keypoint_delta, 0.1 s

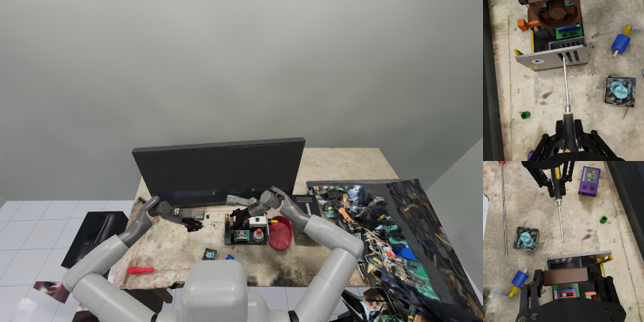R -39 953 513, -68 74 1, 2 1 100, 61. L -200 1001 515, 55 83 14, -2 17 -98, 15. Camera 1149, 1 72 70, 100 -1 0

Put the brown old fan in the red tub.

R526477497512510546513509463 L500500500500498515500503485
